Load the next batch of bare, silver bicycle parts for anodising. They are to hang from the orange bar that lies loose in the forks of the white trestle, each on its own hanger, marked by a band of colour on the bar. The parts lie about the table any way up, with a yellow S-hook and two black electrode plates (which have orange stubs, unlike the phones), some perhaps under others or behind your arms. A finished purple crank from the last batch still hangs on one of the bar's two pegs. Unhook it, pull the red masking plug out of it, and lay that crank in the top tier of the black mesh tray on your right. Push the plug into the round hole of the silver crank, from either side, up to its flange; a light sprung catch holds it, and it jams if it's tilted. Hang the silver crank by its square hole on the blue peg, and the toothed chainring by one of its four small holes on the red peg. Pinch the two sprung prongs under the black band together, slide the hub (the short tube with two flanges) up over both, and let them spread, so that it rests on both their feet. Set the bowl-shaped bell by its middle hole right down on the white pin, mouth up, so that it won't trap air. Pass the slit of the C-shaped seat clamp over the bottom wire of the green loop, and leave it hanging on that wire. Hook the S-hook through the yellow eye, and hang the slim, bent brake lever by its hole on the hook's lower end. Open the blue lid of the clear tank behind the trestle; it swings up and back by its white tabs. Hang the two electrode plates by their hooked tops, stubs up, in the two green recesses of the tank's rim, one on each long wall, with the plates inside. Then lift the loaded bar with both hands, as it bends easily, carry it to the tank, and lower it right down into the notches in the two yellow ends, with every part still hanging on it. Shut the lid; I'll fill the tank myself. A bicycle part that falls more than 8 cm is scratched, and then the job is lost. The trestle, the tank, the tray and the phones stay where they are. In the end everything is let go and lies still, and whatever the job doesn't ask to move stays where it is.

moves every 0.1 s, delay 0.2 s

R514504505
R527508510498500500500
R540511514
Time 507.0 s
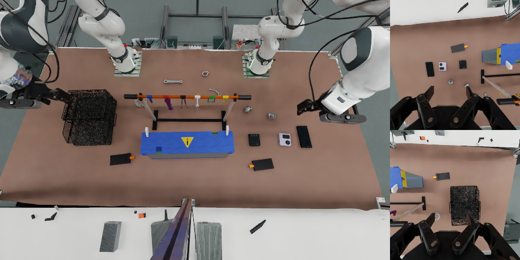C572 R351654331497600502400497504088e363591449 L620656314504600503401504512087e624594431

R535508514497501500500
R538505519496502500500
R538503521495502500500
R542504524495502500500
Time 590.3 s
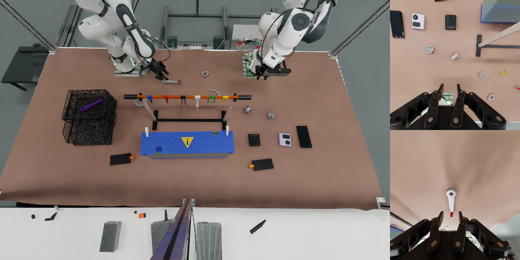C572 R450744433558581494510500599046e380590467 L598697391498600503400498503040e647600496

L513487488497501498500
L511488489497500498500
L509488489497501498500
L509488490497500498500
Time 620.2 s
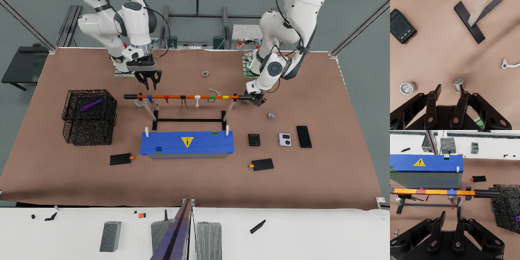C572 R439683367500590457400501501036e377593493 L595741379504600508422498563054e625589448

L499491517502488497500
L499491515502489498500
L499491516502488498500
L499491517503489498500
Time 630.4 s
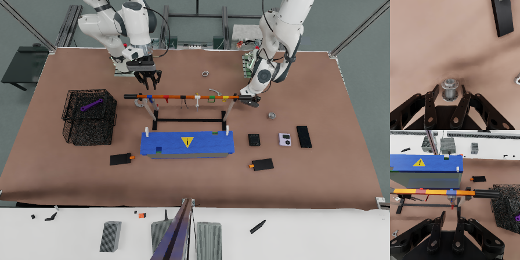C572 R439683367500590457400501501036e377593493 L594757387506599514409500542063e613593437

L501458497
L501458498500498498500
L502469500
L503481501500498497500
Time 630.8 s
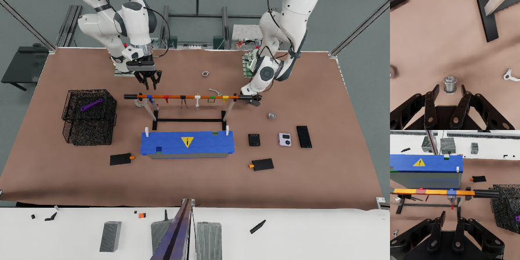C572 R439683367500590457400501501036e377593493 L593747385505599515410498543063e619590443

L504491502500498497500
L506497503500498497500
L506499503500498497500
L506499503500498497500
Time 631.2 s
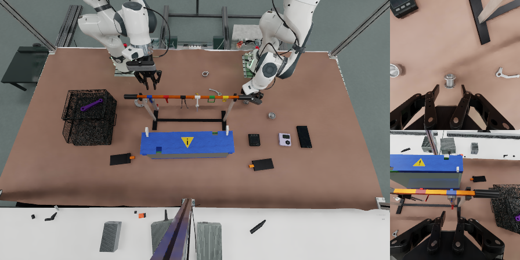C572 R439683367500590457400501501036e377593493 L592742385504599515410498543063e623589448

L505499502
L503499502
L501498501
hold
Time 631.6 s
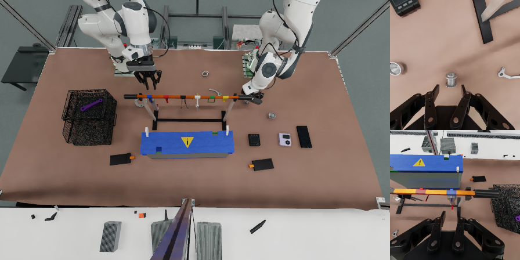C572 R439683367500590457400501501036e377593493 L593743385507599515409500542063e623589448

L499498501
hold
hold
hold
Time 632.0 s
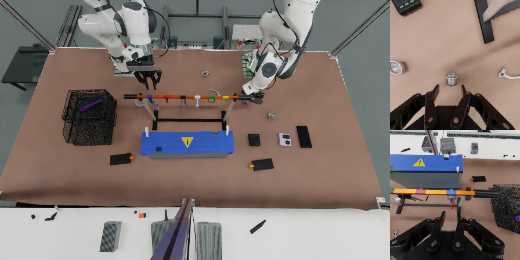C572 R439683367500590457400501501036e377593493 L594742385507599515409500542063e623589448

hold
hold
hold
hold
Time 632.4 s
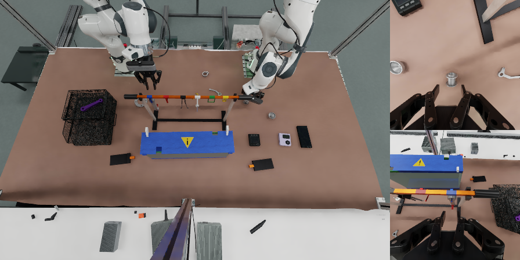C572 R439683367500590457400501501036e377593493 L594742385507599515409500542063e623589448

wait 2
L501495504500501500491
L503489508501502500491
L503489508501501500491
L502491506
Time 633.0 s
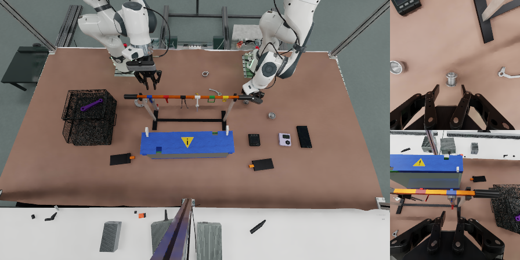C572 R439683367500590457400501501036e377593493 L594742386507599515409500543054e624589449

L501494503
L501498502
hold
hold
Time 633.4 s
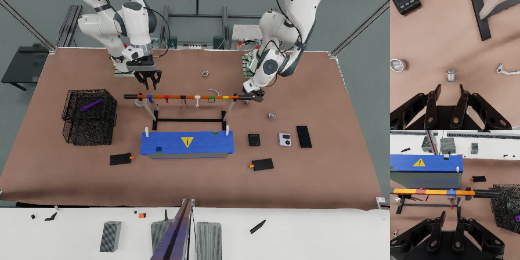C572 R439683367500590457400501501036e377593493 L594739388507599515410500543054e626589452

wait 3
L500514497
L499525495499500500500
L499534494
L499533494
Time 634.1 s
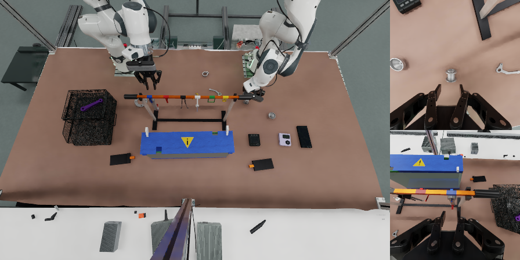C572 R439683367500590457400501501036e377593493 L594740388507599515410500543054e626589451

L499534496
L498532496
L497530497
L496525497
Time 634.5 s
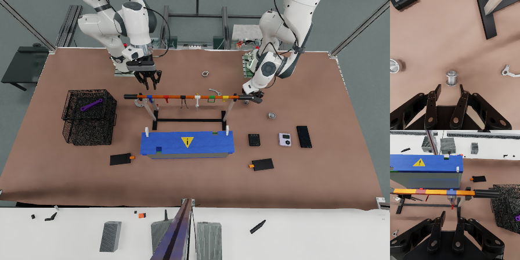C572 R439683367500590457400501501036e377593493 L595746388508599514409501542054e622590447

L495523497
L495521497
L495520497
L495521497
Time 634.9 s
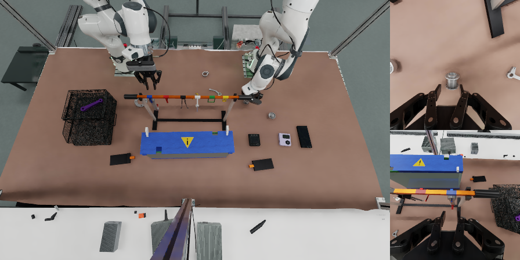C572 R439683367500590457400501501036e377593493 L595750388508599514409501541054e619590443

L495522498
L496521498
L496519498
L496516497
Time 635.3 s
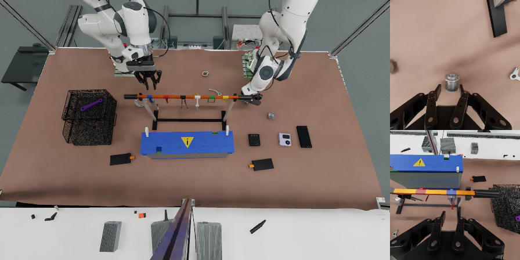C572 R439683367500590457400501501036e377593493 L595753388507599514409501541054e617591441

L495513497
L495512496
L494511496
L495511496
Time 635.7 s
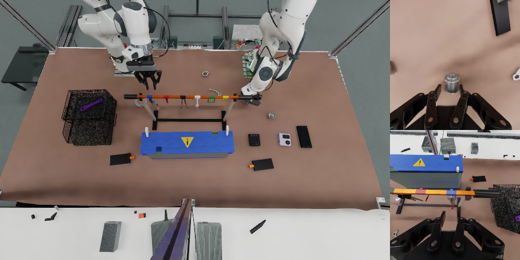C572 R439683367500590457400501501036e377593493 L596754389508599515409501541054e616592439

L496511497
L498509498
L499506498
L500503498
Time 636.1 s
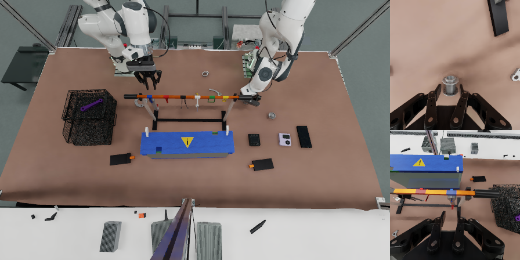C572 R439683367500590457400501501036e377593493 L595756388507599514410500543054e614592438

hold
L500498500
L500497501
L500497501
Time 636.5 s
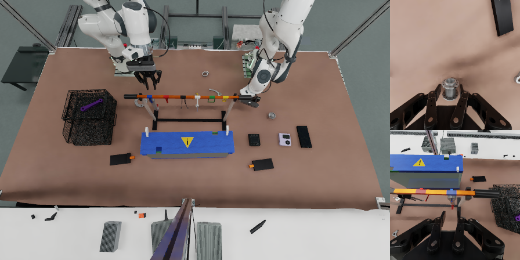C572 R439683367500590457400501501036e377593493 L594757387507599515410500543054e612593435

L500497501
L500497501
L500497502
L500497502
L500497502
L500499502
L500501502
L500501502
L500501502
L501501502
L501501502
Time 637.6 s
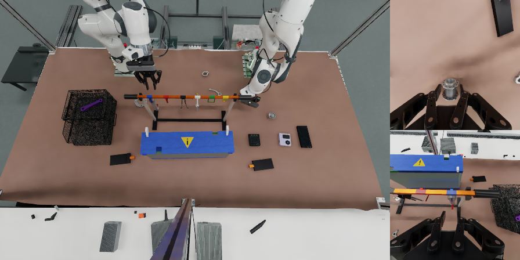C572 R439683367500590457400501501036e377593493 L594757387507599515409500543054e612593435

L501501502
L501501502
hold
hold
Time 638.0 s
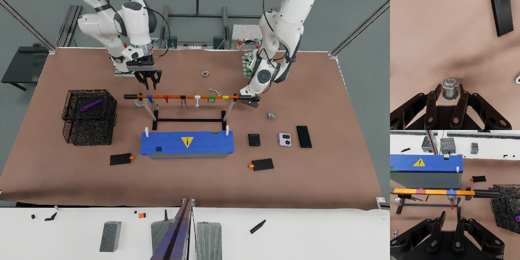C572 R439683367500590457400501501036e377593493 L594758388507599515410500543054e612593435

hold
hold
L500499500499500500460
L500499500499500500460
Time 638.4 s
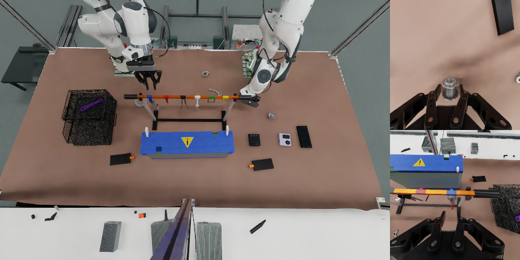C572 R439683367500590457400501501036e377593493 L595758388507599515410500543054e612593435

L500499500500500500460
L500499500500500500461
L500499500500500500471
L500499500500500500471
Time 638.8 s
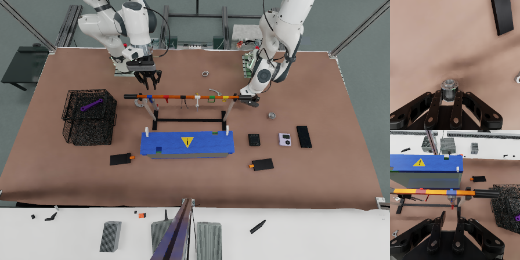C572 R439683367500590457400501501036e377593493 L594758388507599514410500543029e612593436

L500499500500500500471
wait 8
L500492501
L501486501
L501471501
L502458501
L503464500
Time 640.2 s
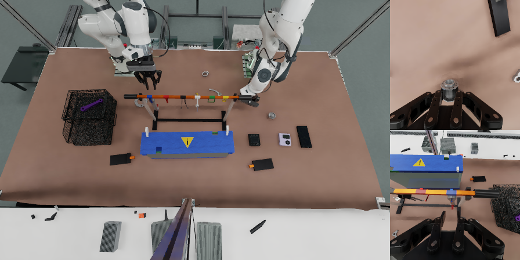C572 R439683367500590457400501501036e377593493 L594755388507599514410500544029e615592439

L504474500
L506487501
L507497502
L507502501
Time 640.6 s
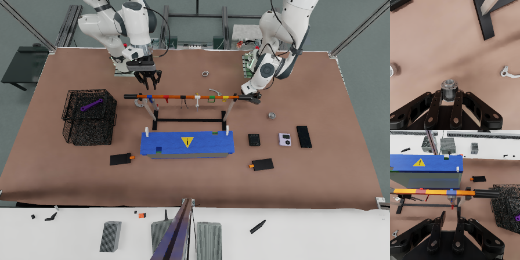C572 R439683367500590457400501501036e377593493 L593746388505599514410499544029e621590446

L506502499500498498490
L505502498
L503501498
L501501499
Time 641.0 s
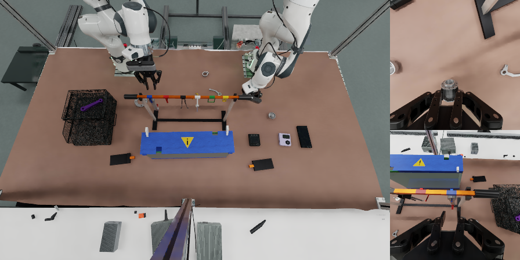C572 R439683367500590457400501501036e377593493 L594746388506599514410499543029e622589447

hold
hold
L499501499
L499501499
